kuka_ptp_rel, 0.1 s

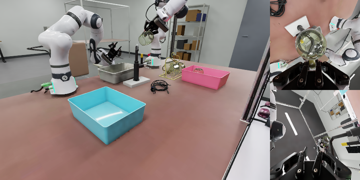R joints 101 51 19 -105 -85 31 -90, 15 -39 297, 79 -9 60, 58 41 -70, 44. L joints -1 12 -48 -102 -35 87 -13, 233 50 391, -72 -22 -66, -26 -79 55, 18. Camera 990 -823 429, -64 65 -40, 71 70 1

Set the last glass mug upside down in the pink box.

R: PTP_REL {A1 -0.05, A2 0.01, A3 0.07, A4 -0.02, A5 -0.01, A6 -0.08, A7 0.03}
R: GRIP(43.8)
L: PTP_REL {A1 0.70, A2 0.10, A3 0.62, A4 -0.42, A5 0.67, A6 0.08, A7 0.52}
L: GRIP(0.0)
